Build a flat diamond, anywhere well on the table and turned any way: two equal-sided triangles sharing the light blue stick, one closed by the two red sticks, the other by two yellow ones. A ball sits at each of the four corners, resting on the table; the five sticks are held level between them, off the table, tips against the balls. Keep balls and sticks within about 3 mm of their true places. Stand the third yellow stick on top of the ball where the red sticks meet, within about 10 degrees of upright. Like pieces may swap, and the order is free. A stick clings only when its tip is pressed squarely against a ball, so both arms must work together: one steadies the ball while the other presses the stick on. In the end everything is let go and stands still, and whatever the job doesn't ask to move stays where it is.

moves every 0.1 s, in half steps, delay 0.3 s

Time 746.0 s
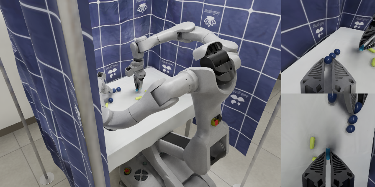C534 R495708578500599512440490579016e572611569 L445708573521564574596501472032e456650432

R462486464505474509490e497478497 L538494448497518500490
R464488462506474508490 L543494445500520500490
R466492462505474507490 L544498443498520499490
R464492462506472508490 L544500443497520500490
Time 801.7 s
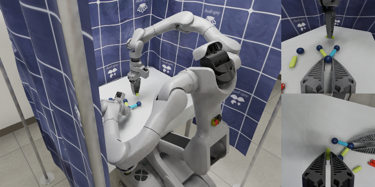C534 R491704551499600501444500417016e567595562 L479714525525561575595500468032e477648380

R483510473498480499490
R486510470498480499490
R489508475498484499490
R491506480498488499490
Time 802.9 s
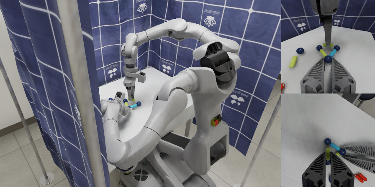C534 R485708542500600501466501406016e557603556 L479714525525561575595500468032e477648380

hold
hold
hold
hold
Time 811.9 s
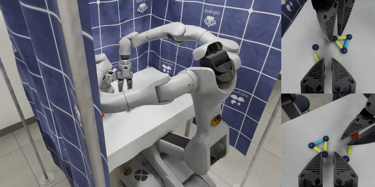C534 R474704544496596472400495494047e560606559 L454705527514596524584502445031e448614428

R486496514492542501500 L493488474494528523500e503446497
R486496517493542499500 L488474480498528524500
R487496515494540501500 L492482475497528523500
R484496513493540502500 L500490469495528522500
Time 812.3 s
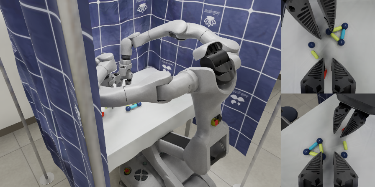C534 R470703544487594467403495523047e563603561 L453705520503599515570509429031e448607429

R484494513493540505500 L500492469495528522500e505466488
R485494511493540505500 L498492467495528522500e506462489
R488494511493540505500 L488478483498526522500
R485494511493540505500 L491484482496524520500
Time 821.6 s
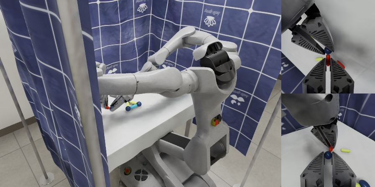C534 R455702512433574494492500600032e576620570 L445702515500594534471533410016e456583412

L503502500
hold
L506502499
L507502498
L504502498
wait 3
R500500500500500500517
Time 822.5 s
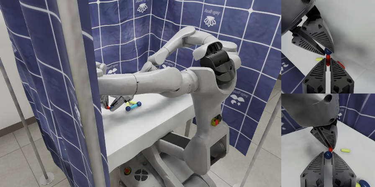C534 R455702512433574494492500600032e576620570 L446702515501594534471533410016e456583412

R500500500500500500517
R500500500500500500513
hold
hold
hold
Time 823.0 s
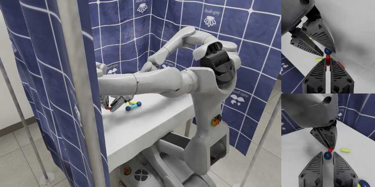C534 R455702512433574494492500600047e576620570 L447703515501594534471533410016e456583411

hold
R504496501
R507492501
R514482501
R520474504
R530476514497504495500
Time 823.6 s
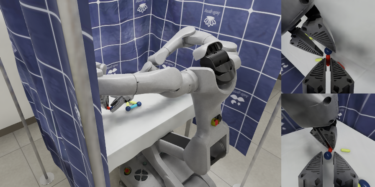C534 R455702512433574494492500600047e577620570 L447703515501594534471533410016e456583411

R538484523493506489500
R536492535491510485500
R535502539488510480500
R533504545486512476500
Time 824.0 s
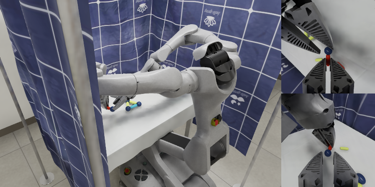C534 R461698514435576494495504600047e580617572 L447703515501594534471533410016e456583411

R535504549486512476500
R536502548486512476493 L513500503497506500490
R539504547485514474493 L525500505496512502490
R537506546485514474500e500496500 L546502507490524502490
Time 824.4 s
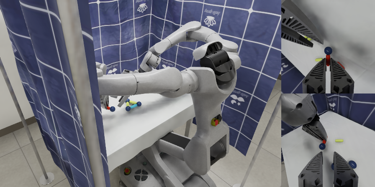C534 R468699522448585491505514599047e582613573 L446703515501594534471533410016e456583413

R539510547485512474500e496502499 L566502511486534504490
R541510544485512474500 L573506509483536504490
R542512540485512474500 L573508506482536503490
R539512540485512474491 L573506506482538503490
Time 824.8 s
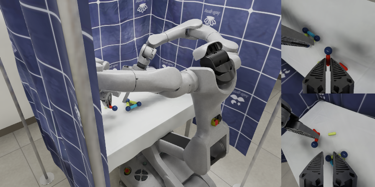C534 R476700532462591486518522596040e582610573 L453701517502596529456527414016e456578420

R535508539486512476491 L572506507482538506490
R532506534488510480500 L573508506484538507490
R528504529490508484500 L571508504485538509490e519488575
R523504522493506486500 L571508504487536510490e521490569
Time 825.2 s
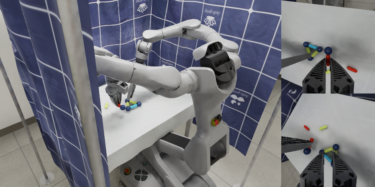C534 R483703540477595478532529590030e579610572 L467701520504598517434516426016e459571436

R522506518495504488500 L574510504488536511490
R515504510495502491500 L576508503490536512490
R512504505497500495500 L567508501490534512490
R510506500 L545508498492524509490
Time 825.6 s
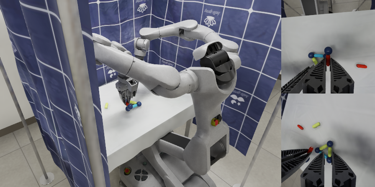C534 R487703545484595473539531587030e576611570 L481701523500600509416505445016e464567450

R508506499 L538506498494518508490
R507504498e497484497 L537504499495518506490
R505504497e497480497 L535506498496516505490e513504529
R499496502 L528506497495514503490e509506523
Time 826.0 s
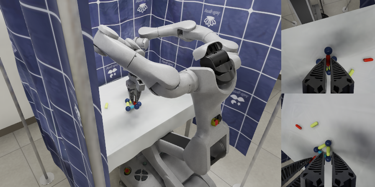C534 R488703546486595472540531586030e574611570 L490701525493600505408496462016e469565460

R497496503 L521506497495510503490
L513504497497506503490
L513504497499506502490
L514504499499506502490
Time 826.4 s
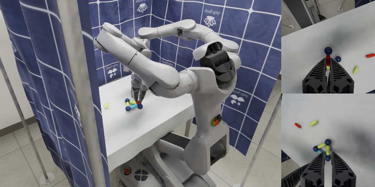C534 R489704546487595472540531586030e574609570 L496701526491599504405492471016e472565465

Re495482496 L514504499497506503490
Re495480496 L513504497497506503490
R496496502 L513502497497506500490
L511502499
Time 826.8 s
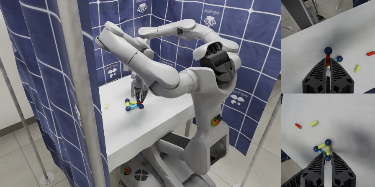C534 R489704546487595471540532586030e574608569 L498701526489599504404490475016e474564467

L507502498
L505504497
L504502495
L504502495
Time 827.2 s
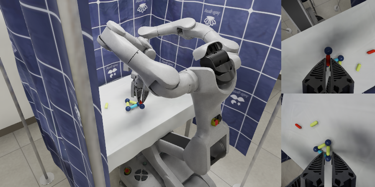C534 R489703546487595472540531586030e574607569 L499701526489599503403490478016e475564469

L504502495
L504502495
L504502495
L503502497
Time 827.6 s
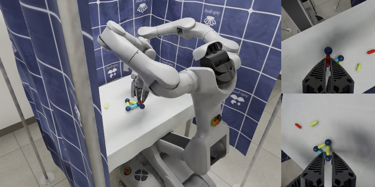C534 R489704546487595472540531586030e574606569 L499701526489599503403490478016e475564469

hold
hold
hold
R498516496 L500502500
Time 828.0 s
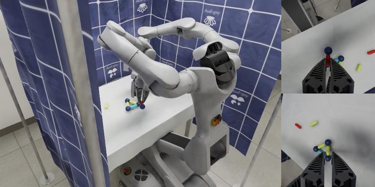C534 R489704546487595472540531586030e574607569 L500702526489599503403490478016e475565469

R495532491 L500504500
R497544482 L500510500
R497544479 L499512502
R498536480 L497510503
R498526483 L495514503
R497520485 L495520503500500503490
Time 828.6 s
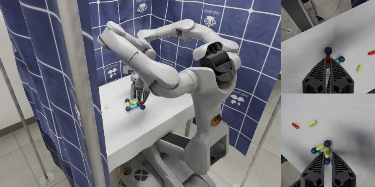C534 R488710545487595473540530586030e573609569 L500703525490599502403490477016e475565470

R497512487 L496520502
R498504490 L495516503
R499502492 L495514503
R499500492 L496508505
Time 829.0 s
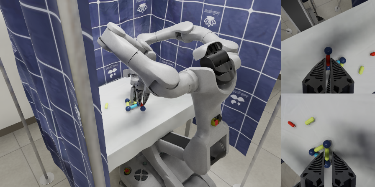C534 R488714544487595473540530586030e572612569 L500706525489599502403490477016e475567471

R499500492498500499484 L496508505
R498500493498500499484 L495510506
R501502496498500499493 L493512505
R504502495 L493508505
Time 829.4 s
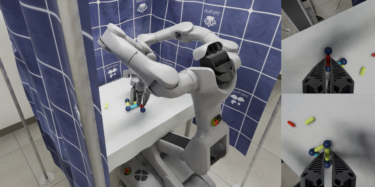C534 R487714543487595472540531586021e572612568 L500708525489599502403490477016e475568472

R503500497 L496506505
L495504506
R501500498500500500507e498490499 L493502505
Re500490500 L493500505
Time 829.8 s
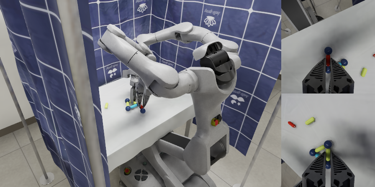C534 R487714543487595472540531586018e572612568 L500710525489599502403490477016e475569473

R497498503 L496500505
R496498505 L496500505
R497498503 L496500505
L497500503
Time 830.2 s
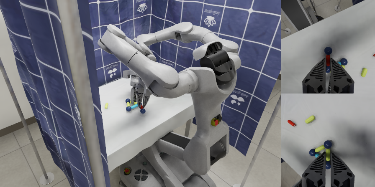C534 R488715542488595471540531586018e572612568 L500710525489599502403489478016e475569473

hold
hold
hold
L501502506
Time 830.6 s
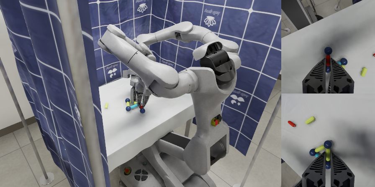C534 R487715543487595472540531586018e572611568 L500710526488599502403489478016e475569473

L500502510
L501502508
L502504504
L503508503
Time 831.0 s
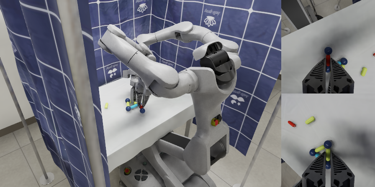C534 R487715543487595472540531586018e572611568 L499710527488599502403489477016e475569474

L503508503
L502508501
L500508503
L500504503
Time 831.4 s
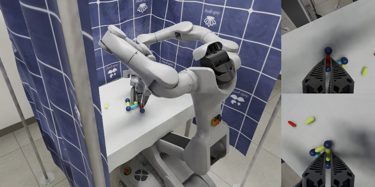C534 R487714543487595472540531586018e572611568 L500712527488599502403489477016e475570475

hold
hold
hold
L499500502500500500516
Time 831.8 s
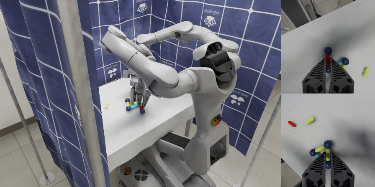C534 R487714543487595472540531586018e572611568 L500712527488599502403489478016e475571475

L499500502500500500516
L500500500500502500513
hold
hold
hold
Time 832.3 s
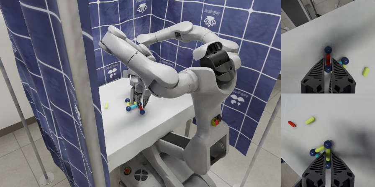C534 R487714543487595472540531586018e572611568 L499712528488599503403489478030e475571475

hold
L504476498
L507452498
L488446495503486500500
L469454490506472499500
L452474489507462501500
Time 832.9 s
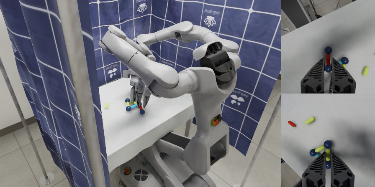C534 R487714543487595472540531586018e572611568 L500708527489599502403489479030e475569473

L448490488507460501500
L448496488508458499500
L449496486508458499500
L447496485508460499500
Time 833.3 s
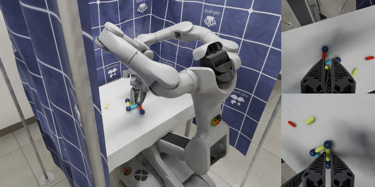C534 R487714543487595472540531586018e572611568 L493704525488599503410490457030e472565465

L447496485508460499500
L449496486507458498500
L449496486507458498500
L447498485506458499500
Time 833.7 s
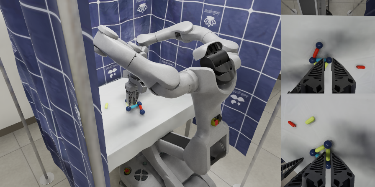C534 R487714543487595472540531586018e572611568 L482704521487599505426494433030e467565457

L447496485506458499500
L447496485508460499500
L449498484508460499500
L450498485507458498500e493500471
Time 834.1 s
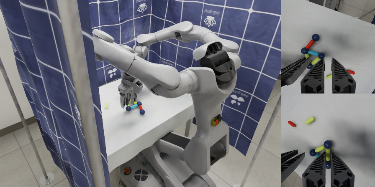C534 R487714543487595472540531586018e572611568 L472704518487599506448498415030e464566449

L449498486507458498500e496500473
L445494491507458501500
L445496488507458501500
L445498485508458499500
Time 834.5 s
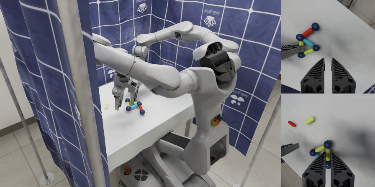C534 R487714543487595472540531586018e572611568 L462704515486599506474502404030e461568443

L446498484508458499500
L446498487508458499500
L446498487507458498500
L446498484507458498500
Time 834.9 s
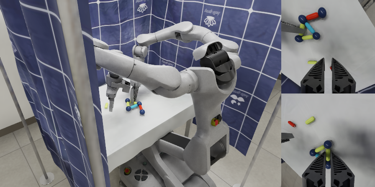C534 R487714543487595472540531586018e572611568 L452704512484598507502508400030e460569438

L449500484506462499500
L469502487503476500500
L475502490503480500500
L475502490504478498500
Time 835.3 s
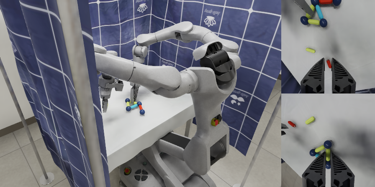C534 R487714543487595472540531586018e572611568 L441704509483598507529512405030e458572434

L475500492504480498500
L479500493503484500500
L484500494501486498500
L488500495501488498500
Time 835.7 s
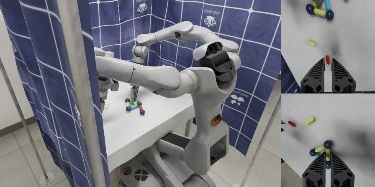C534 R487714543487595472540531586018e572611568 L436704508482598507541514410030e457573432

L488500495501488498500
L489500494501490498500
L488500495503490500500
L491500495503490500500
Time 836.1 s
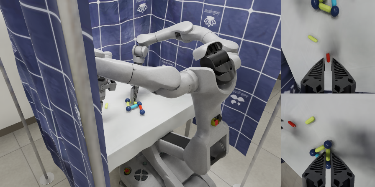C534 R487714543487595472540531586018e572611568 L434704507482598507548515414030e457574431

L495500496500494500500
hold
Le497508497
Le497508495
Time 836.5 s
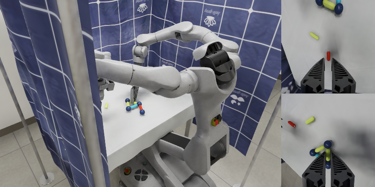C534 R487714543487595472540531586018e572611568 L432704506481598507552516416030e456575431

L498502496
hold
hold
L497516500
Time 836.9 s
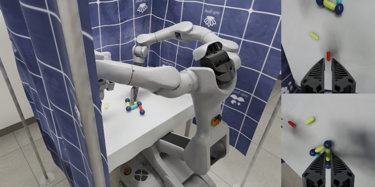C534 R487714543487595472540531586018e572611568 L432704506481598507553516416030e456576431

L496532502
L493542502
L490546502
L493536502
L497526503
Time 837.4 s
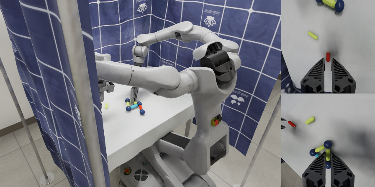C534 R487714543487595472540531586018e572611568 L431710506481598507553516417030e455578432

L498510506501500498479
L499502504501500498479
L501500506500500500492
L502500504500500500494
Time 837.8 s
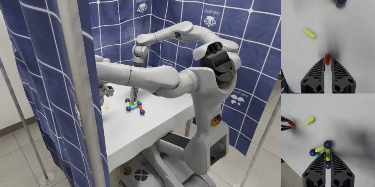C534 R487714543487595472540531586018e572611568 L430715506482598506553515417017e454581434

L502500501500500500494
L500500500500500500494
hold
hold
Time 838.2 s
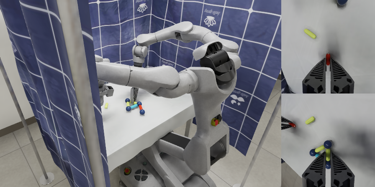C534 R487714543487595472540531586018e572611568 L430715507481598507553516417016e454580434

L500484500
L500468500
L524448509502510501490
L545436514502520501490
L559454520502528501490e508482478
L566480523502530501490e503494490
L564496516501526498490
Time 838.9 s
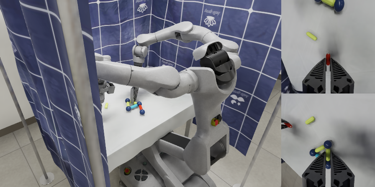C534 R487714543487595472540531586018e572611568 L435707507482598507548515414016e455577432

L564500514498528499490
L567496519500532500490
L563496518500528500490
L562494520500528500490
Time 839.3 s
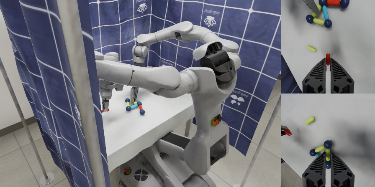C534 R487714543487595472540531586018e572611568 L447704511484598511531515406016e456575431

L566494521502530501490
L561498517502528501490
L564498516500528500490
L570498519500532500490
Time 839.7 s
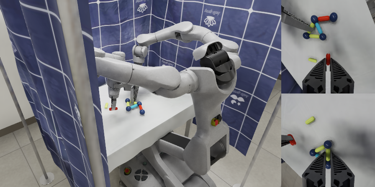C534 R487714543487595472540531586018e572611568 L460703514487598514512516402016e457573434

L563500515500528500490e499504520
L563500515500528500490e499506523
L568502512498528499490
L564502511497528500490
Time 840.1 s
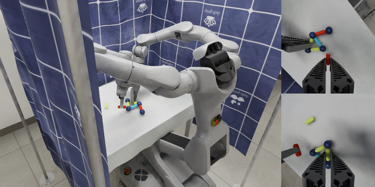C534 R487714543487595472540531586018e572611568 L473702519490598517493516402016e458571438

L537502505499516502490
L530508504500514500490
L532512508500514500490
L532512508500514500490
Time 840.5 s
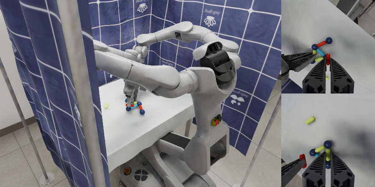C534 R487714543487595472540531586018e572611568 L484702520493598517477515404016e459571442

L526510506500512500490
L522508505500510500490
L520506504500508500490
L516504503500508500490e495508506
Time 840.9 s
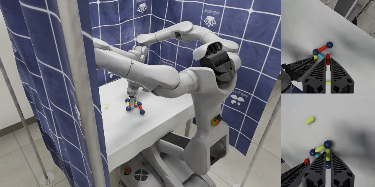C534 R487714543487595472540531586018e572611568 L489704522494598518470516406016e460571446

L509508502e495512503
L504514498
L504512498
L503512500
